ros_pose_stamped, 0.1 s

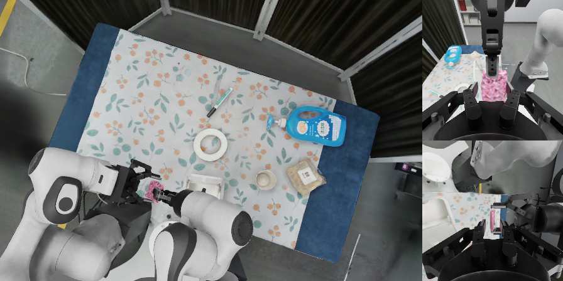R 267 70 366, -9 64 -76, -10 76 65, 32. L 263 106 335, 10 -76 -64, -99 -13 0, 59. Camera 370 -30 1372, 9 4 -100, 42 -91 0
right_pose: {position: {x: 0.2672, y: 0.0700, z: 0.3659}, orientation: {x: 0.064, y: -0.937, z: -0.343, w: 0.023}}
right_gripper: {position: 0.0318}
left_pose: {position: {x: 0.2633, y: 0.1065, z: 0.3354}, orientation: {x: 0.680, y: -0.597, z: 0.320, w: 0.279}}
left_gripper: {position: 0.0593}

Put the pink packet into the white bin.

right_pose: {position: {x: 0.2678, y: 0.0711, z: 0.3650}, orientation: {x: 0.064, y: -0.937, z: -0.343, w: 0.023}}
right_gripper: {position: 0.0000}
left_pose: {position: {x: 0.2631, y: 0.1065, z: 0.3354}, orientation: {x: 0.681, y: -0.597, z: 0.321, w: 0.278}}
left_gripper: {position: 0.0192}
